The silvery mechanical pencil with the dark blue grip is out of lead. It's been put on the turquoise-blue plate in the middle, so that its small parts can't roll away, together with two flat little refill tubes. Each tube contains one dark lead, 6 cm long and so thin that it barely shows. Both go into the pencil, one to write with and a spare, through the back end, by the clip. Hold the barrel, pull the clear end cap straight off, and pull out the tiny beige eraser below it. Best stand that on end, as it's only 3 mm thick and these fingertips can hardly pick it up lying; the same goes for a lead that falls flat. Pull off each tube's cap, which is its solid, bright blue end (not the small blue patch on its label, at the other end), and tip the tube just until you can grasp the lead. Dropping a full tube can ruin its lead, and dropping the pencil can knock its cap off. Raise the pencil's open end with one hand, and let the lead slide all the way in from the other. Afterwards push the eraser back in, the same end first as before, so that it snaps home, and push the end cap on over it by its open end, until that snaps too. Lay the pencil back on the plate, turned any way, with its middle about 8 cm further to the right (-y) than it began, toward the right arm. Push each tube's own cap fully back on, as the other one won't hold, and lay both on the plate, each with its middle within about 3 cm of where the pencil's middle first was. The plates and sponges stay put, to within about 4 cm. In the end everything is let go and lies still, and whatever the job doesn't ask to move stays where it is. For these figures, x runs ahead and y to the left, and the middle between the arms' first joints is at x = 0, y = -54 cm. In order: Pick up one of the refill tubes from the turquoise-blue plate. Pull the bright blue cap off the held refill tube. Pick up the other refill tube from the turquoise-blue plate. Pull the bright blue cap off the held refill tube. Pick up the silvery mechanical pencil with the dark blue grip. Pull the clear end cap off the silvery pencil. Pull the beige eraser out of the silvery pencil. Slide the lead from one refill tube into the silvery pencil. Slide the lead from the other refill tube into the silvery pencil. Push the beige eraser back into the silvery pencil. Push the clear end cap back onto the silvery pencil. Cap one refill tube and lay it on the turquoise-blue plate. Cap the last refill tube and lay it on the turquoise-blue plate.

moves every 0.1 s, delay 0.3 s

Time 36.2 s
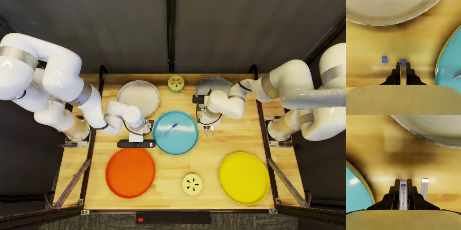C568 R547753331499600491400499499010 L459753322500600503600500501009

R501500500500500499512 L500501500500500500511
R500500500500500500509 L500500500500500500508
hold
hold
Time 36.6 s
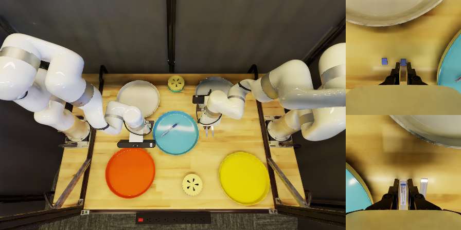C568 R547753331500600491400500498019 L459754322499600503600501501018

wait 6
R500498500 L500499500
R500497500 L500497500
R499489500 L500490500
R499481500 L500484500
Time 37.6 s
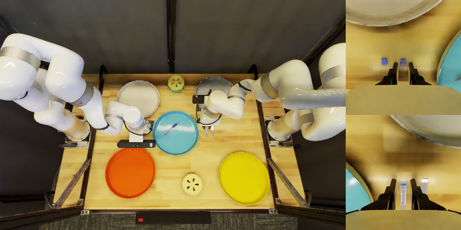C568 R547753331500600491400500498021 L459753322499600503600501501019

R495469507494500501500 L505479500500495499500
R492462513488500501500 L508477501500489499500
R483456525479501501500 L517481502500477498500
R479454534471501501500 L522487503500467498500
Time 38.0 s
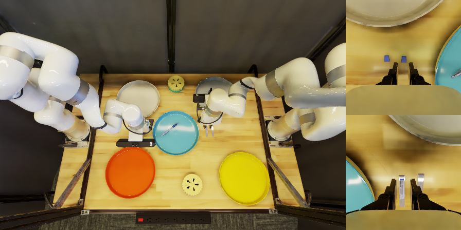C568 R548746332502599486400502498021 L458748322498600503600502505019

R476454541469503501500 L524493504500463499500
R476456542468502501500 L525496504500460500500
R479464537473501501500 L525497504499459500500
R482472533478501500500 L526497504499459499500
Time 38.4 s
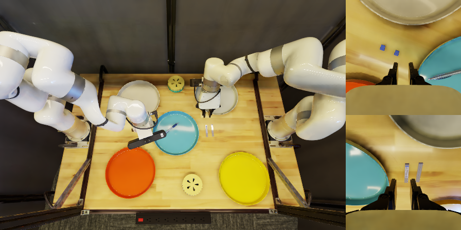C568 R543727343502585448400501498021 L466742323499600503587499550019

R488484521486501500500 L526497504500459499500
R492493514494501501500 L526498504500459500500
R497497504 L526498505500459500500
R498500502 L526497505500459499500
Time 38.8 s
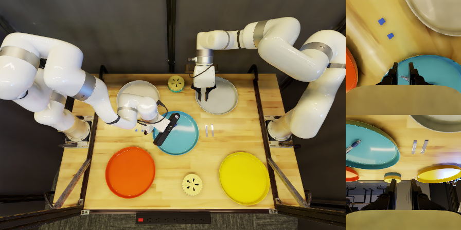C568 R537714356501563422400500499021 L477740325499600501538500593019

L525497504500459499500
L525497504500459499500
L523502504499467499500
L521507504499475500500
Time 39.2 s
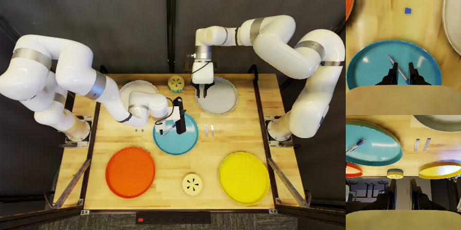C568 R536714357501561421400500499021 L488739327499600500473500596019

L516515503500485501500
L514520502500494500500
L508517501
L504511501
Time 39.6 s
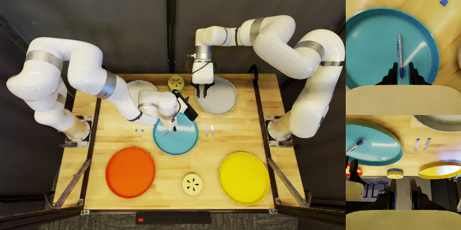C568 R536714357501561421400500499021 L497741328500600499437501578019

L502505501
L500502501
hold
hold
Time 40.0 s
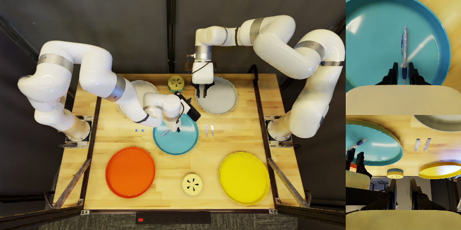C568 R536714357501561421400500499021 L499746329500600499436501577019

hold
L500503500
L500507500
L499512500
L499514500
L498512500
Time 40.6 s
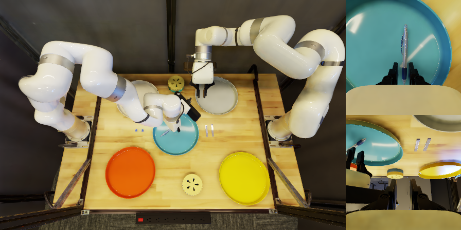C568 R536714357501561421400500499021 L499747329501600499436501577019

L499508500
L500504500
L500503500
L500501500500500500495
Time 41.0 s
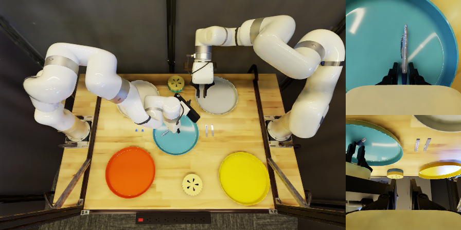C568 R536714357501561421400500499021 L499752329500600499436501577019

L500500500500500500495
L500500500500500500490
L500500500500500500492
L500500500500500500493
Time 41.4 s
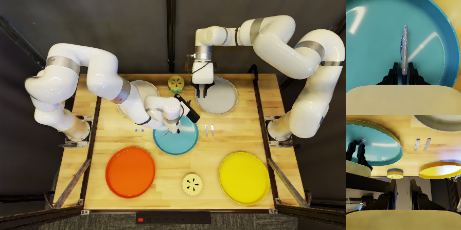C568 R536714357501561421400500499021 L499752329500600499436501577016

L500500500500500500495
L500500500500500500495
L500500500500500500495
L500500500500500500505
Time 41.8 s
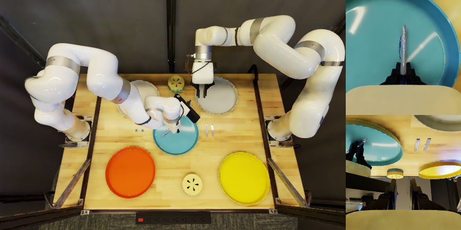C568 R536714357501561421400500499021 L499752329500600499436501577010

hold
hold
hold
L500499500
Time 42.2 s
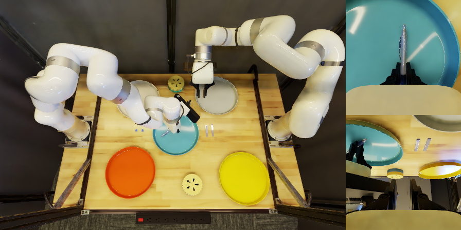C568 R536714357501561421400500499021 L499752329500600499436501577010

L500497500
L500490500
L500483500
R496499500 L500476500501505501500
R492498500 L499472500502510503500
R478494499 L500474501503522506500
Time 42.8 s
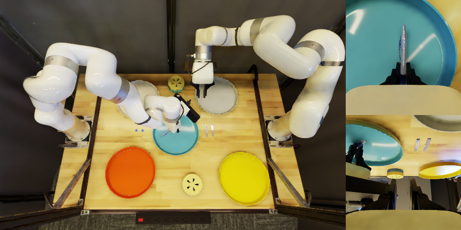C568 R536714357501561421400500499021 L499749329500600499436501577010

R466491499 L498479502505532510500
R454489499 L497483502506536512500
R446488499 L497486502506539513500
R445489498 L496487502506539513500
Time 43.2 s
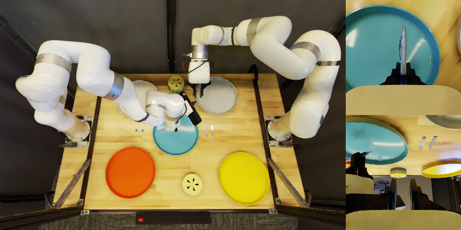C568 R527711356501561421400500499021 L497739330489599506465490593010

R446489500 L495487502506539513500
R454495498 L495487502507539513500
R461501496 L495488502507540514500
R470505493 L495488502506540514500
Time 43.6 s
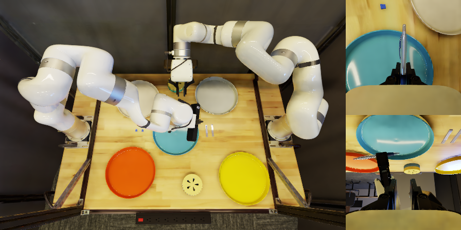C568 R505705355501561421400500499021 L494733331479594526528480594010

R475508493 L494487502506539513500
R483507494 L493487502506538513500
R490506497 L493487502506538513500
R496503499 L494490501505531511500
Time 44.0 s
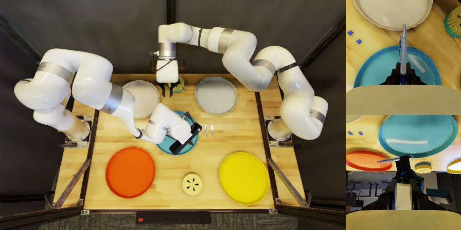C568 R492706352501561421400500499021 L492728332483586548582485556010

L494492501504525509500
L496495501503516505500
L497497500501508502500
L499498500500504501500
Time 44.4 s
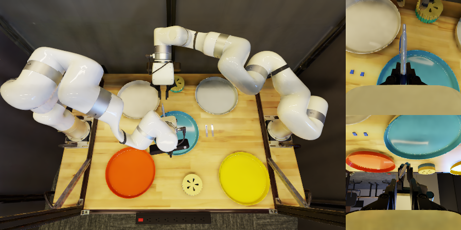C568 R489707351501561421400500499021 L490724333496579561600499508010

hold
hold
hold
hold
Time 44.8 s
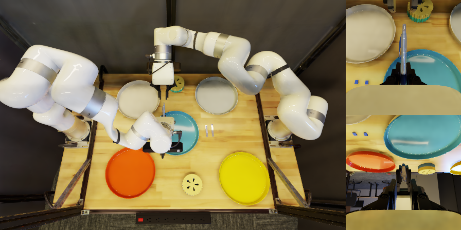C568 R489707351501561421400500499021 L489723333499579562600501501010

R500502498
R501504496
R502507492
R502509490
R502508491
R502506493
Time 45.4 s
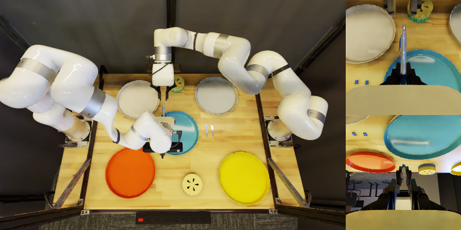C568 R489709349500561421400499499021 L489723333499579562600501501010

R501503496
R501501497
R501501500500500500495
R501501500500500500495
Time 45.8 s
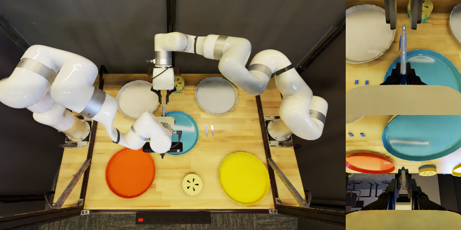C568 R489712346501561421400500499021 L489723333499579562600501501010

R500500500500500500489
R500500500500500500491
R500500500500500500492
R500500500500500500494
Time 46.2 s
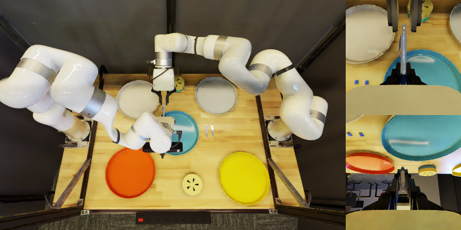C568 R490712346500561421400500499015 L489723333499579562600501501010

R500501500500500500495
hold
hold
hold
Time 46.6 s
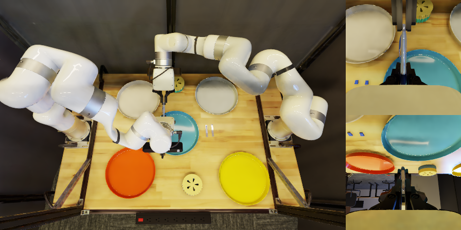C568 R490712346500561421400500499004 L489723333499579562600501501010

R500500500500500500505
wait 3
R500498502
R500497504
R500498504
R500499502
hold
hold
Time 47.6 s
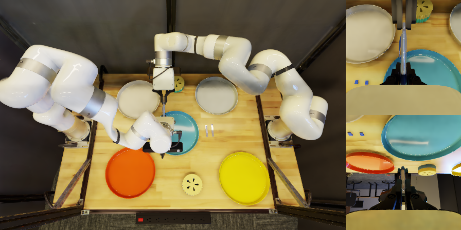C568 R489711347500561421400499499004 L489723333499579562600500501010

R500499502
R500498504
R500498503
hold
hold
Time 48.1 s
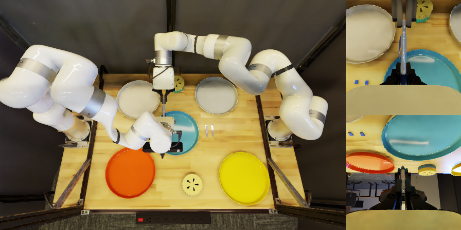C568 R490711348501561421400500499004 L489723333499579562600500501010

hold
R500499502
R500497504
R499496506
R499496506
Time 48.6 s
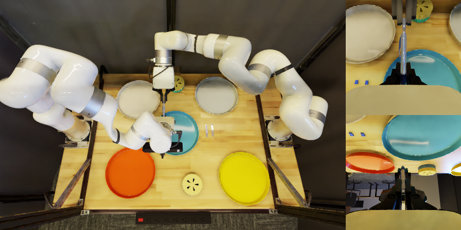C568 R490710348501561421400500499004 L489723333499579562600500501010

R502497505
R505497504501500500500
R517496505507500500500
R528495506513500500500
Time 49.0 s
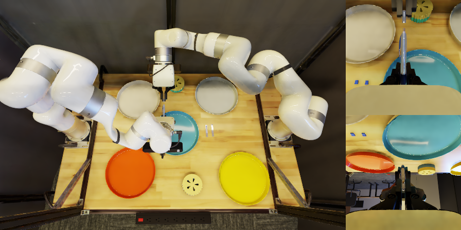C568 R490709350501561421400500499004 L489723333499579562600500501010

R537498496518500500500
R540505488523499501500
R539518474523499499500
R532527467521500500500
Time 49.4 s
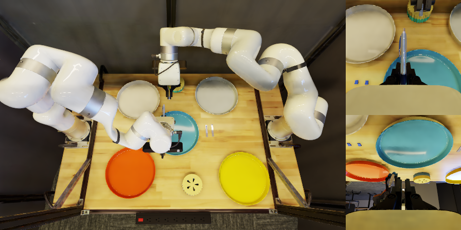C568 R499710353500575434400499500004 L489723333499579562600500501010

R528535462520499500500
R527538461520499499500
R525538462520499499500
R526538464520499499500
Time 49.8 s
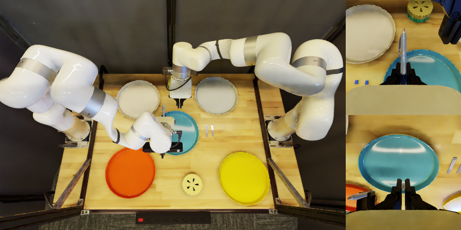C568 R511721342499593464400499500004 L489723333499579562600500501010

R522537469516499499500
R518536475512499499500
R512533484506499499500
R509530490502499499500
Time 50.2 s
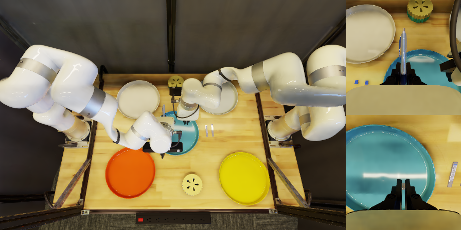C568 R519737328499600493400499499004 L489723333499579562600500501010

R505522496
R504516497
R502509499
R501505499
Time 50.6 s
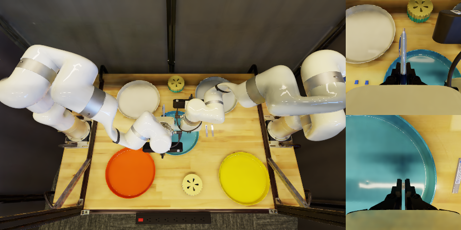C568 R523748323500600499400500499004 L489723333499579562600500501010

R500503499
R500502499
hold
hold
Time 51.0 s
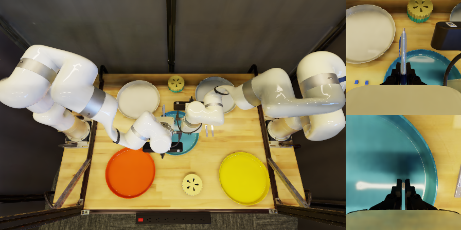C568 R523751323500600499400500499004 L489723333499579562600500501010

hold
hold
R500501500
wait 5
R500501500500500500516
R500501500500500500516
R501501500500500500512
hold
hold
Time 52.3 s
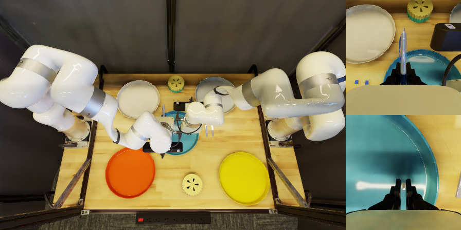C568 R523752323500600499400500499016 L489723333499579562600500501010

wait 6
R500498500
R500497500
R500493500
R500490500
R498483501499500500500
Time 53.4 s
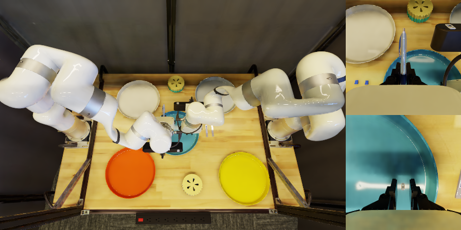C568 R523751323499600499400499499019 L489723333499579562600500501010

R497477502
R491468512494500501500
R487462520488500501500
R481458530484501501500
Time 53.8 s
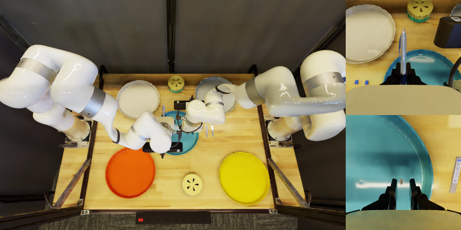C568 R523745323501600499400501499019 L489723333499579562600500501010

R476457535481501501500
R474457539480502501500
R474458539480501500500
R473461538480501500500
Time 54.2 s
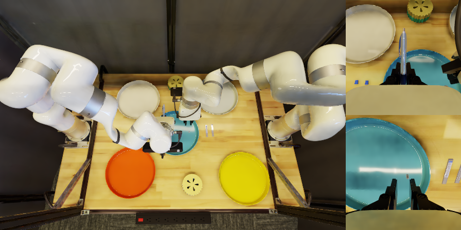C568 R518729334501597474400501498019 L489723333499579562600500501010

R470463537480502501500
R464473528479501501500
R457482520477500501500
R459497509480500501500
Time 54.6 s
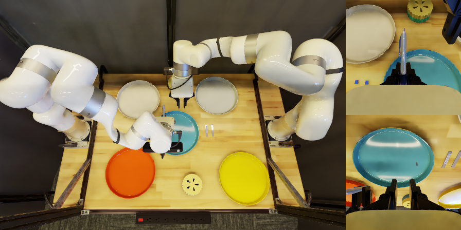C568 R509711348502583445400501499019 L489723333499579562600500501010

R463509502485501501500
R477511495492500500500
R487511496498500500500
R495504495
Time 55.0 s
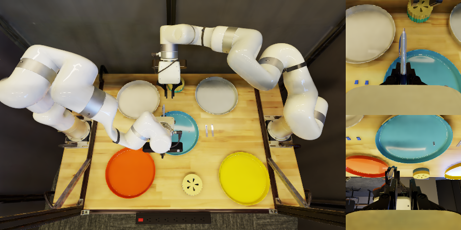C568 R493706351501563422400500499019 L489723333499579562600500501010

R498503496
hold
hold
hold
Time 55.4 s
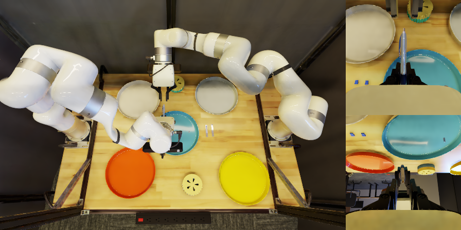C568 R490709350501561421400500499019 L489723333499579562600500501010

hold
R500502497
R500504494
R501505492
R501504493
R501503495
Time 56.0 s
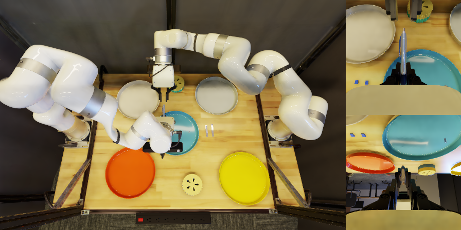C568 R489710348501561421400500499019 L489723333499579562600500501010

R500502497
R500501498500500500495
R500500499500500501495
R500500500500500500490
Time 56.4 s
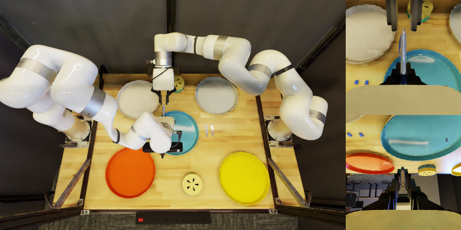C568 R490712346501561421400500499019 L489723333499579562600500501010

R500499500500500500492
R500500500500500500493
R501500500500500500495
R500500500500500500495
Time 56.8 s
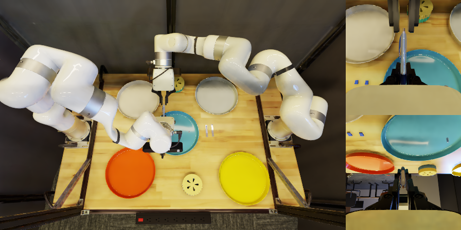C568 R489712346501561421400500499008 L489723333499579562600500501010

hold
hold
hold
hold
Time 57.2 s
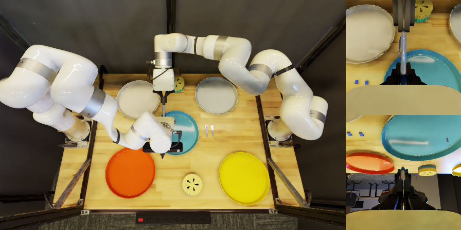C568 R489712346501561421400500499001 L489723333499579562600500501010

R500500500500500500505
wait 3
R500498502
R500497504
R500497506
R500497506
R502496506
R503495507
R515494510506500500500
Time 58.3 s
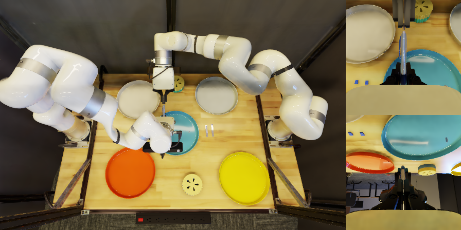C568 R490710347501561421400500499001 L489723333499579562600500501010

R527493512512500500500
R537497502520500500500
R541506494526500501500
R538522477526499500500
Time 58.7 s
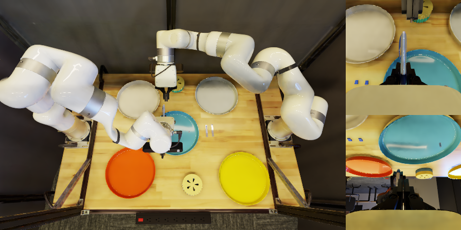C568 R496710352501568427400500499001 L489723333499579562600500501010

R531536472526500500500
R527545466525499499500
R526548467525499499500
R523547470522499499500
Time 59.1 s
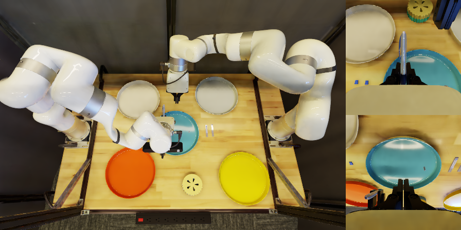C568 R508719347499592461400499500001 L489723333499579562600500501010

R521546473518499499500
R515541482511499499500
R512537487505499498500
R507527495
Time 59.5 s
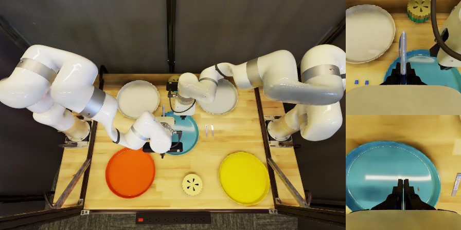C568 R515738335498600495400498500001 L489723333499579562600500501010

R505520496
R502512499
R501507499
R501503500
